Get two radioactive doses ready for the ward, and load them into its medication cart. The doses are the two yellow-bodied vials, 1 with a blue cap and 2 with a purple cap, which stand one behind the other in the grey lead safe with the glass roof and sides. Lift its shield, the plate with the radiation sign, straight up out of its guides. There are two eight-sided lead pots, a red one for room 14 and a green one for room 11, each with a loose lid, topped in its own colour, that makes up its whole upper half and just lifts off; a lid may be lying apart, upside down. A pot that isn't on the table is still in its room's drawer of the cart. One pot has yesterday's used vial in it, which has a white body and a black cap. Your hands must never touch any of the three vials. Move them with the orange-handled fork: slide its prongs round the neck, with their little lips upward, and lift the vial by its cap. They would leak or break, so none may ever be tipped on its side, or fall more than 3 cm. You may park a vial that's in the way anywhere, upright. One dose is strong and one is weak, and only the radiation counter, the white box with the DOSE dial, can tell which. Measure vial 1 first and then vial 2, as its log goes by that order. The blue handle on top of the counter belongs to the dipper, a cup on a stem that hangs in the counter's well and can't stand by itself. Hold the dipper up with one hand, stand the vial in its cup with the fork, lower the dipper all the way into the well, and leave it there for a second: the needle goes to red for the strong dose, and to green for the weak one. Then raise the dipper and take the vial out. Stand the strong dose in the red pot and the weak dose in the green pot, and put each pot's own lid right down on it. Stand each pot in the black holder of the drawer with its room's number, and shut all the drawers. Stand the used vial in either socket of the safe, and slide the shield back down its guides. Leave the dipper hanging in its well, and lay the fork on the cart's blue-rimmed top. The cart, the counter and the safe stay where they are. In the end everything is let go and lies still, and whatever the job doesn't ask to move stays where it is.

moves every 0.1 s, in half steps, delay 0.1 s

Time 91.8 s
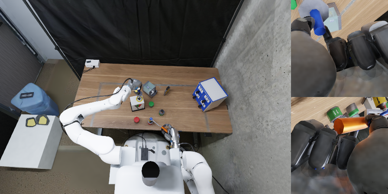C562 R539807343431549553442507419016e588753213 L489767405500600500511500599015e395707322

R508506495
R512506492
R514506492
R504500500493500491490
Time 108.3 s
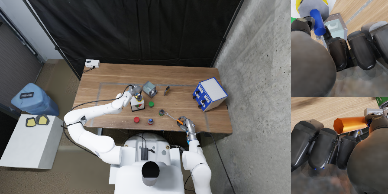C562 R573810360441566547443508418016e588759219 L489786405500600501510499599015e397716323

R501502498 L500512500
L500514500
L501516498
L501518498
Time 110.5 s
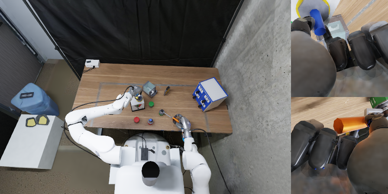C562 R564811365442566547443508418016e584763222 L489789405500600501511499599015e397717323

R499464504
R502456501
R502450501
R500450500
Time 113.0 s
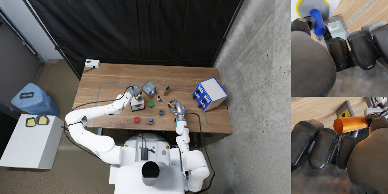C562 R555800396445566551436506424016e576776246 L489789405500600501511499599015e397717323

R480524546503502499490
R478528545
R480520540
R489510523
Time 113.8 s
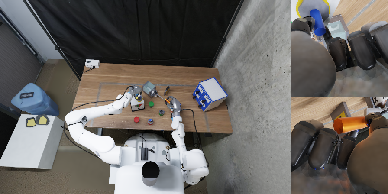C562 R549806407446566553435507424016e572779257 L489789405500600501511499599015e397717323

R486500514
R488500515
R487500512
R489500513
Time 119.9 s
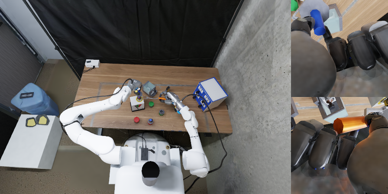C562 R533784399425565513490508401016e595775271 L489767405500600499511501599015e395708322

L500496504
L501496503
L501496503
hold
hold
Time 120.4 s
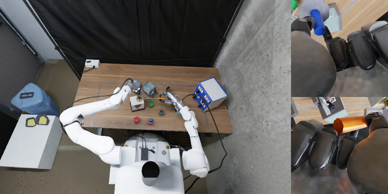C562 R532784399425565513490508401016e594776271 L489767405500600500511500599015e395707322

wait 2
R477500499
R455502500500502500490
R444496500
R447494503
R455494506
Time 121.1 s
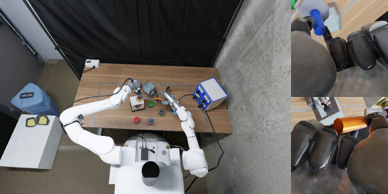C562 R525785399426565513489507401016e591777271 L489767405500600500511500599015e395707323

R458494507
R473494504
R487486501
R497478501
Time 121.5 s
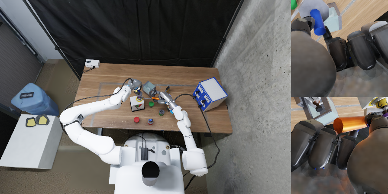C562 R519784400425565513489507401016e588777273 L489766405500600500511500599015e395707323

R499464502
R501454503
R501464503
R499480502
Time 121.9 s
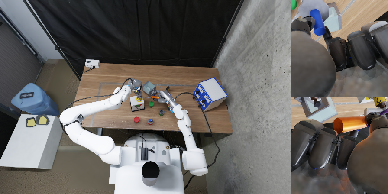C562 R519780400426565513489507401016e588777274 L489766405500600500511500599015e395707323

R502494501
R502496501
R500496500
hold
hold
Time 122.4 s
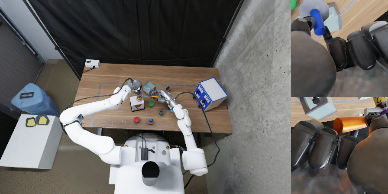C562 R519777400425565513489508401016e588777274 L489766405500600500511500599015e395707323

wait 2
R531500497
R560500494
R551504496
R552506488499504497490
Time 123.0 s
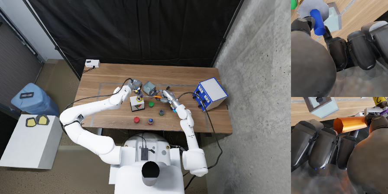C562 R525776400425564514489508401016e591777272 L489766405500600500511500599015e395707323

R558500478499504497490
R554500482
R543494467499510497490
R539486451500514500490
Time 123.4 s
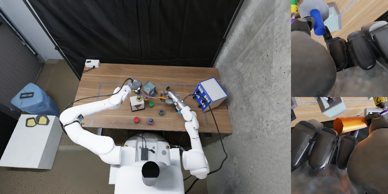C562 R534776396426565516486508401016e594775266 L489766405500600500511500599015e395707323

R538484442500516500490
R540498436498518499490 L498514499
R540504432498520499490 L499524497
R537512433498520499490 L497532497
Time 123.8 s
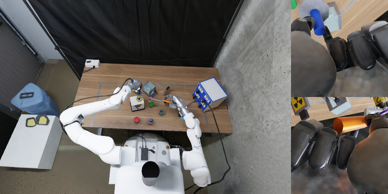C562 R541773388428565524476509403016e593774253 L489767405500600501511499599015e395707323

R534528436497518501490 L497536497
R532544440496516500490 L497538497
R531552441496516500490 L500540496
R531554443498516499490 L500540496
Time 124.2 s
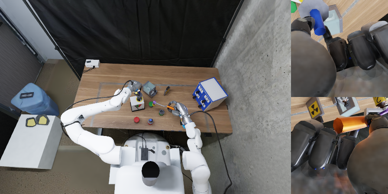C562 R549777375432565534462509408016e588768233 L489773405500600501511499599015e395710322

R528558444496514499490 L500542496
R527564446496514500490 L498540495
R526566450496514500490 L500538496
R524568449496512500490 L500536496
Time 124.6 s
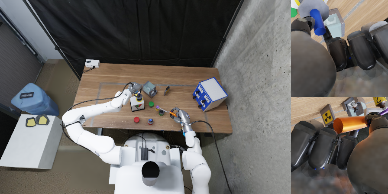C562 R555786366436565541453509412016e584762221 L489779405500600501510499599015e396713322

R521566452497512501490 L500534496
R520562459497510501490 L500528496
R516554463496508500490 L501522496
R513544471496506499490 L501518498
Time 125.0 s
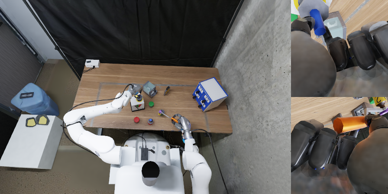C562 R559796359439565545447509416016e580757214 L489783405500600501510499599015e396715323

R509534478498506499490 L499516497
R505528481 L499512497
R504524484499504502490 L500510496
R502518490 L501510496
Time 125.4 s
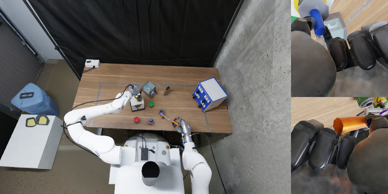C562 R561802355441566547443508418016e579755212 L489785406500600501510499599015e397715323

R498510493 L501512498
R497502497 L501512498
L499514497
L499516497
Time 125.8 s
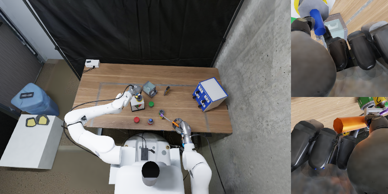C562 R562804353442566548442507419016e578755212 L489787406500600501510499599015e397716323

L499518497
L501520498
L501514498
L499510497
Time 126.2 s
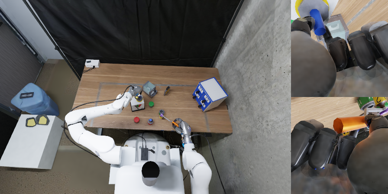C562 R562804353442566548442507419016e578755212 L489789405500600501511499599015e397717323

L497508497
L497508497
L499508497
L499506497
L499504497
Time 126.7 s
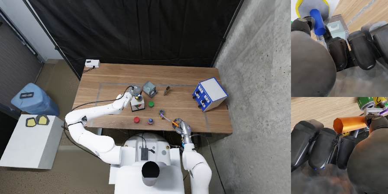C562 R562804353442566548442508419016e578755212 L489789406500600501511499599015e397717323

L499504497
L499504497
R503476508501500503490 L499504497
R504452517503500503490 L499504497
R510470534511500511490 L499504497
R512506546517500517490 L499504497
R518536552516500519490 L499504497
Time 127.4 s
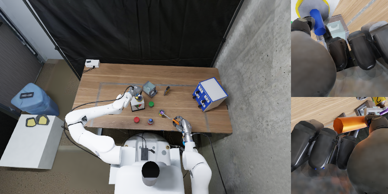C562 R562799357438559551442508419016e579757214 L489789406500600501511499599015e397717323

R515536555516500519490 L499504497
R509526538510500513490 L499504497
R503516519 L499504497
R502510507 L499504497
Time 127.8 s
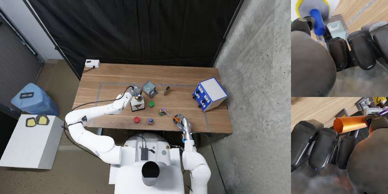C562 R564806364432548555441508420016e581765224 L489789406500600501511499599015e397717323

R500510504 L499504497
R504508500 L499504497
R508506495 L499504497
R513504494 L499504497
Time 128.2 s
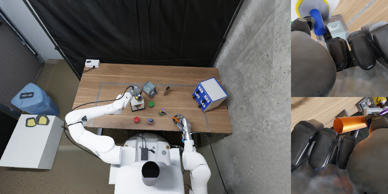C562 R565807365432548555441508420016e582766225 L489789406500600501511499599015e397717323

R516506493 L499504497
R504498500494500489490 L499504497
R493492506485500479490 L499504497
R485484511485500477490 L499504497
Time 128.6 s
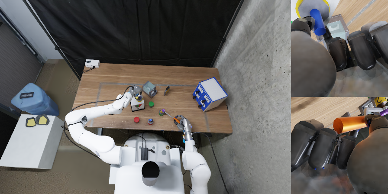C562 R566809364433551554441508420016e582765225 L489789405500600501511499599015e397717323

R485488511488500482490 L499504497
R488496508490500487490 L499504497
R493500506496500494490 L499504497
R497506501 L499504497
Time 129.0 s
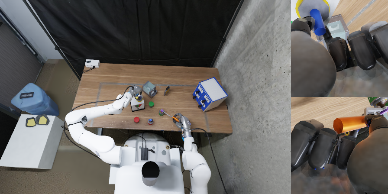C562 R564808366441565548442508419016e581764222 L489789405500600501511499599015e397717323

R500514500 L499504497
R501516503 L499504497
R501510503 L499504497
L499504497
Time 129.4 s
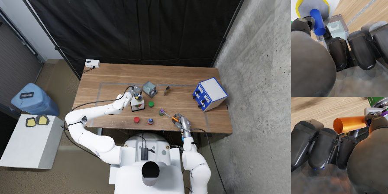C562 R563810366441565548442508419016e581764223 L489789405500600501511499599015e397717323

L499504497
L499504497
L499504497
L499504497
L499504497
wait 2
R524500482 L499504497497500501531
R549500463 L499504497497500501531
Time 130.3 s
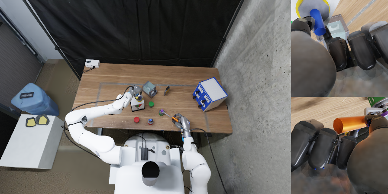C562 R563810366441565548442508419016e581764223 L489789405500600501511499599015e397717323

R545506468 L498502499497500501523
R547498473 L502496501
R555482474 L502496501
R552484477 L502496501
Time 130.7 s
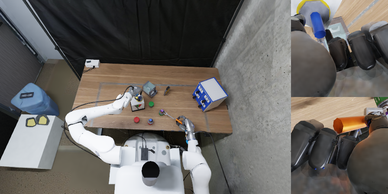C562 R573809360441565548442508419016e585760220 L488790405500600499510501599041e397717323

R549460502 L502472501
R553430525500500500490 L502448501
R561406541504502500490 L502424507
R561404543 L499418508
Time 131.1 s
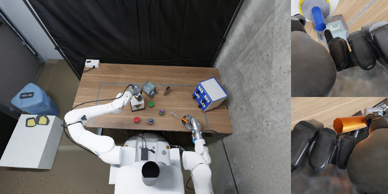C562 R582802360441565548442507419016e589758218 L489786404500600498511502599041e397715323

R560404545 L498410506
R560402545503500499490 L498406506
R553414540 L499436508
R548428536 L499470508
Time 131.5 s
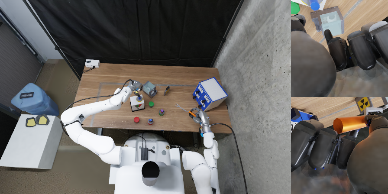C562 R594783369440564549441507419016e596758223 L489769405500600499511501599041e396709323

R545438533503502499490 L497496501
R528460522
R530464522
R538460528
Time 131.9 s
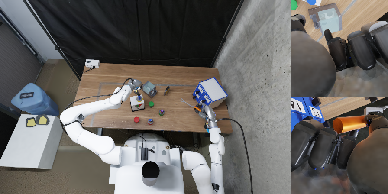C562 R602773375441564550441508420016e602759228 L489767405500600499511501599041e396708323

R554450538502502501490
R535466526
R537472527
R545474533
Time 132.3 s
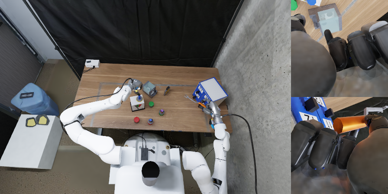C562 R609766380441563550440508420015e606760235 L489767405500600499511501599041e395707323

R561464541504502501490
R539474526
R540480529
R548482536
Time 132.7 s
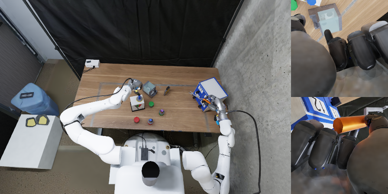C562 R618762386440562551440508420015e611760242 L489767405500600499511501599041e395707323

R562476544
R538480528
R540484529
R548490536501500503490
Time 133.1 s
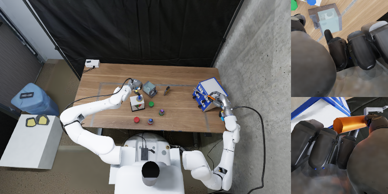C562 R627759392441562551440508420015e616759250 L489767405500600499511501599041e395707323

R564490546
R540490530
R540492530504500501490
R548498536
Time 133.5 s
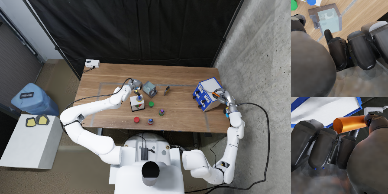C562 R636758399440561552440508421015e620757259 L489767405500600499511501599041e395707323

R559502542
R540496530
R531496525
R529500524502502501490
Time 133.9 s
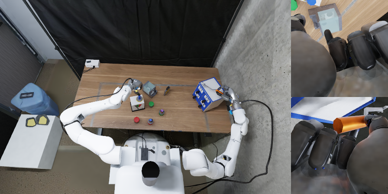C562 R645758405440560552440509421015e623755268 L489767405500600499511501599041e395707323

R530502522
R523500518
R518500515
R515500512
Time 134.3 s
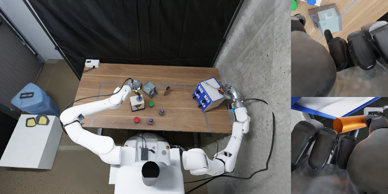C562 R650759409440560553439509422015e624753274 L489767405500600499511501599041e395707323

R513500511
R513500510
R512500509
R512500509
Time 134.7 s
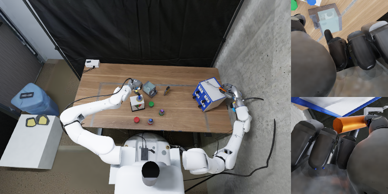C562 R653759411440560553439509422015e624752277 L489767405500600499511501599041e395707323

R506500507
hold
hold
hold
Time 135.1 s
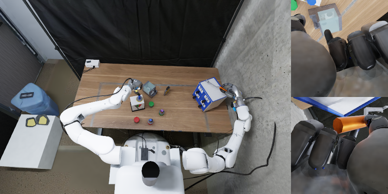C562 R654759412440560554439509422015e625751279 L489767405500600499511501599041e395707323

hold
R498514499499500502490
R498524499
R498530499
R497524501
R497516501
